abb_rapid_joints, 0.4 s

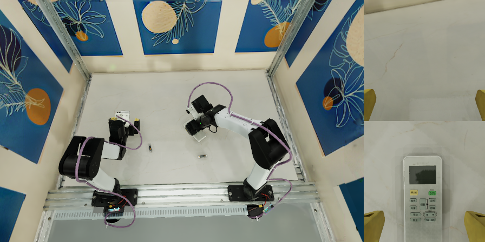R joints 36 98 66 -32 -2 -2, 326 -76 72, 33 26 -91, 60 -80 -1, 76. L joints -7 90 18 49 -9 5, 374 286 67, 92 4 -40, -2 -99 -15, 93. Camera -176 3 956, 51 -1 -86, -3 -100 -1
T_ROB_R: MoveAbsJ [35.8,98.3,65.6,-32.3,-1.5,-1.9], vmax, fine, tool0;
T_ROB_R: g_MoveTo 75.8;
T_ROB_L: MoveAbsJ [-7.3,90.4,17.7,49.2,-9.4,5.1], vmax, fine, tool0;
T_ROB_L: g_MoveTo 93.0;

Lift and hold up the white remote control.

T_ROB_R: MoveAbsJ [36.1,98.5,65.3,-32.3,-1.2,-2.1], vmax, fine, tool0;
T_ROB_R: g_MoveTo 76.3;
